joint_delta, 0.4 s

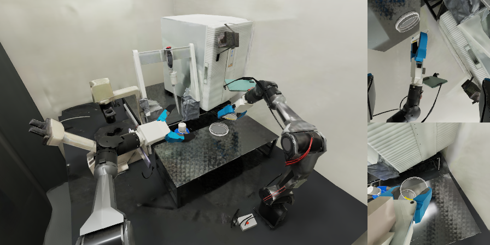R joints -25 78 -80 13 53 132, 404 -413 223, 63 -15 -77, -39 -91 -14, 97. L joints -12 93 -87 -72 60 73, 360 -101 340, 20 -96 -20, 84 6 54, 131. Camera -154 235 779, 68 -44 -59, -55 -84 0

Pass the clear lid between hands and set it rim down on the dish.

R505487510510495506489 L499501496505504494499
